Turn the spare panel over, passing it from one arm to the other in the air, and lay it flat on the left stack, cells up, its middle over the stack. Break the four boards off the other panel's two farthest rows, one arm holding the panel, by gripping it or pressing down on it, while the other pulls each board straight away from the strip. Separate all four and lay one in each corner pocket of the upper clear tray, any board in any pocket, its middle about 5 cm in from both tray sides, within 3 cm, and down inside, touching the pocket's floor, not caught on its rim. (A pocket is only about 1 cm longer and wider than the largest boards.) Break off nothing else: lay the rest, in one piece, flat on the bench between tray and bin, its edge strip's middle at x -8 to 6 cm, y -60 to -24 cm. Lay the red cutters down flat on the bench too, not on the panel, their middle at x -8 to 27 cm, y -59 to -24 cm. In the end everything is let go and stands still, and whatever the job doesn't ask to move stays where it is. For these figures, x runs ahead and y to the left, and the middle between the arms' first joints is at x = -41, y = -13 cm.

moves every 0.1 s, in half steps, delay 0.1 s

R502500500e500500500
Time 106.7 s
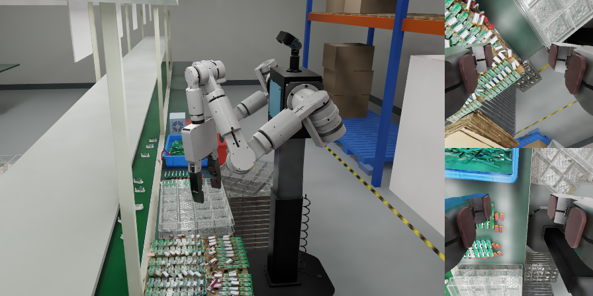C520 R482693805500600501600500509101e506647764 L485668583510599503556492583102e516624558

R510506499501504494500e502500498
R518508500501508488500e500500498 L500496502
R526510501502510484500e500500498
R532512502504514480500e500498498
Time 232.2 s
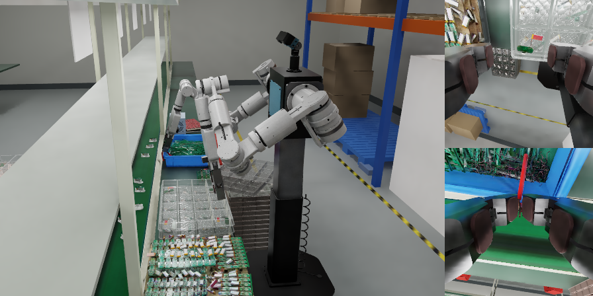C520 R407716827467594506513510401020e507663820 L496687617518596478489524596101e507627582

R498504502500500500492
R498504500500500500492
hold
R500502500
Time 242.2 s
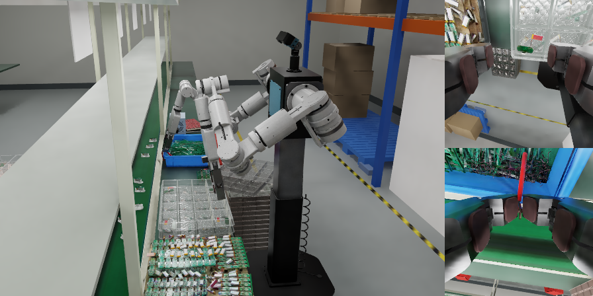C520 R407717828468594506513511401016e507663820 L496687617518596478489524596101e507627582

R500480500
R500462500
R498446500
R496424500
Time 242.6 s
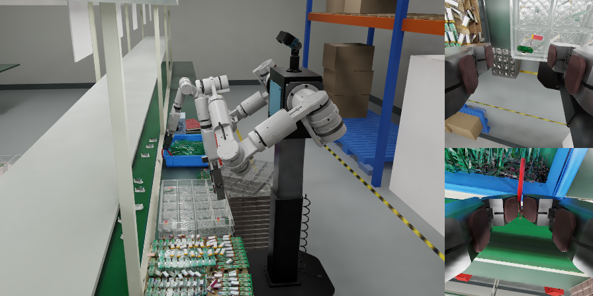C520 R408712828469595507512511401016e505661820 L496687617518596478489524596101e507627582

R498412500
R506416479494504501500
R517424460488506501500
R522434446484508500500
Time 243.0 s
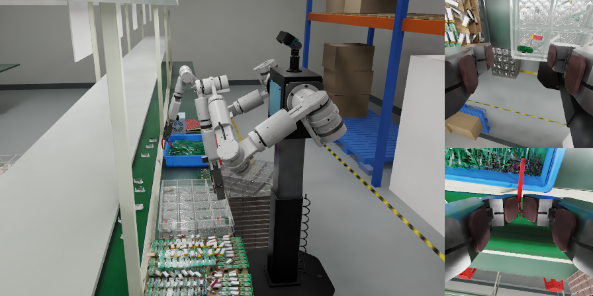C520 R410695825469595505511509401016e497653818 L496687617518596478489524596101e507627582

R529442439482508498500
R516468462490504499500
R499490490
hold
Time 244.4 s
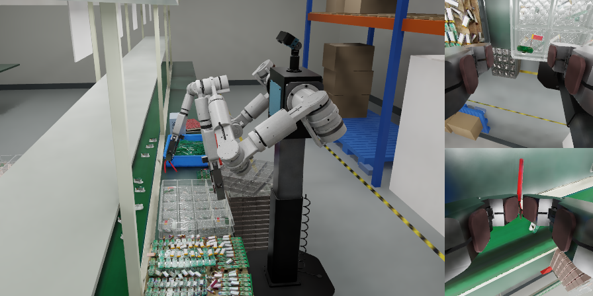C520 R421718779469586459493455411016e518673810 L496687617518596478489524596101e507627582

R577572406448530482500e632564488
R564550435456530483500e620548491
R551534461467524486500e595530494
R528518483481516492500e559516496
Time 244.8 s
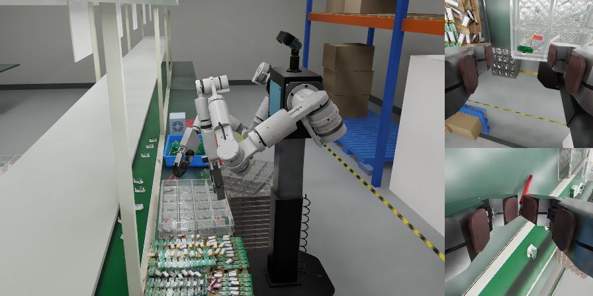C520 R434731760466570437469428437016e543686808 L496687617518596478489524596101e507627582

R513510495494506497500e522506498
R504504498
hold
hold
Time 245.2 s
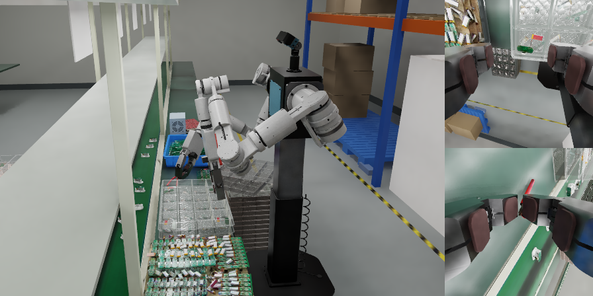C520 R436732758464567435465426443016e549688807 L496687617518596478489524596101e507627582

hold
R500500500500500500508
R502500502500500500508
R503500506500500500511
R503498508500500498510
R507496513
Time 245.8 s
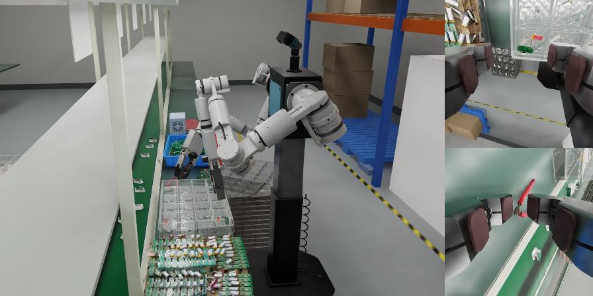C520 R437732758464567435465426443030e549688807 L496687617518596478489524596101e507627582

R508494517500500500506
R508482519500500502506
R508470519
R506444517500500500527
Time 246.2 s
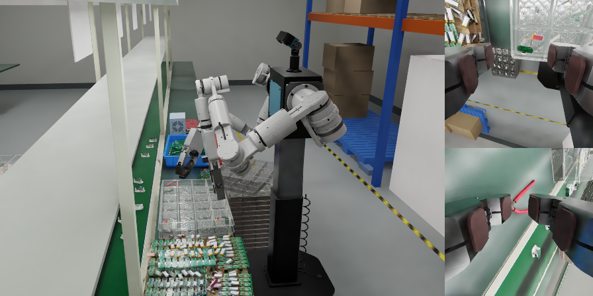C520 R439729761464567435465426443036e549688809 L496687617518596478489524596101e507627582

R506422515500500500529
R501408510500500502540
R499406506500500500538
R496444504502500500515
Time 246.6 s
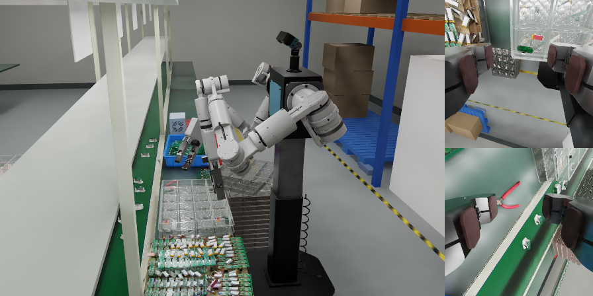C520 R440713764465567434464425444092e543686812 L496687617518596478489524596101e507627582

R496484502
hold
hold
hold
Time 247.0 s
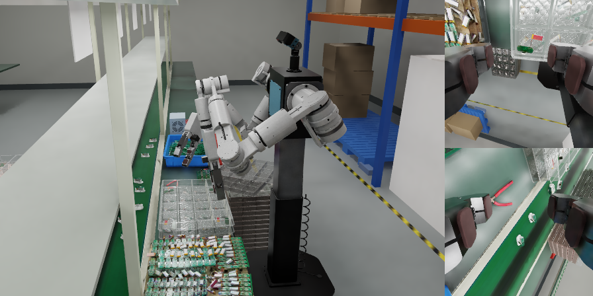C520 R440708764464567435465426443101e539685812 L496687617518596478489524596101e507627582

hold
hold
hold
hold
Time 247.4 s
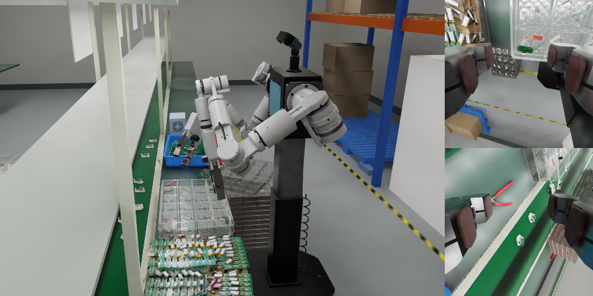C520 R440708764464567435465426443101e539685812 L496687617518596478489524596101e507627582

hold
hold
hold
hold
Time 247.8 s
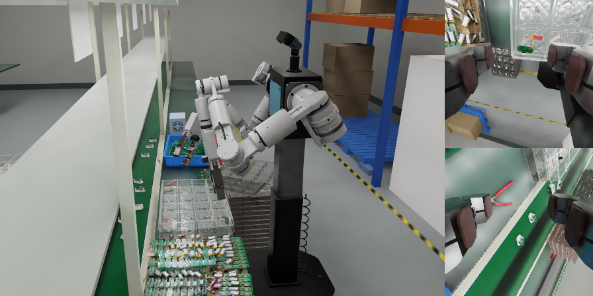C520 R440708764464567435465426443101e539685812 L496687617518596478489524596101e507627582

hold
hold
hold
hold
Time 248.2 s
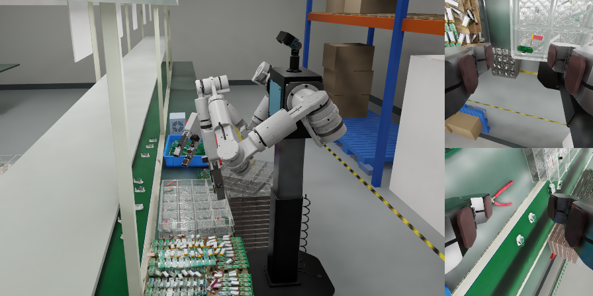C520 R440708764464567435465426443101e539685812 L496687617518596478489524596101e507627582

done
